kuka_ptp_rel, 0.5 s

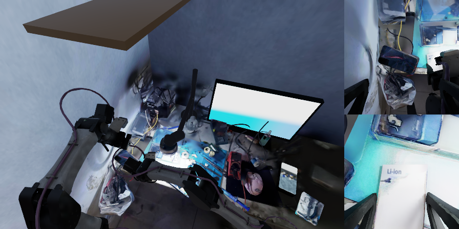R joints 64 149 124 -52 29 61, 309 144 20, 52 -4 -85, -1 -100 5, 63. L joints -4 86 83 -63 5 11, 343 275 240, 39 -11 -91, -26 -96 0, 90. Camera -95 20 879, 69 2 -72, 2 -100 -1

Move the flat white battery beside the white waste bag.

R: PTP_REL {A1 -0.35, A2 0.08, A3 0.17, A4 -0.33, A5 -0.37, A6 -0.34}
R: GRIP(43.2)
